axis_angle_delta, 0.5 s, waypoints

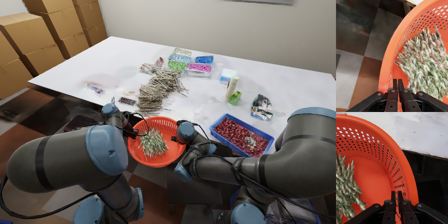R 433 -70 777, 41 -1 -91, -8 -100 -3, 7. L 457 240 772, 15 -24 -96, -6 -97 24, 5. Camera -109 -2 1603, 70 2 -72, 4 -100 0

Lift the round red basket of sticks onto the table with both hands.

right position: 9.3 -11.0 11.2; rotation: 0.11 -0.05 0.99 2.6; gripper: 0.0
left position: 8.3 -11.0 11.3; rotation: 0.24 -0.13 0.96 2.4; gripper: 0.0
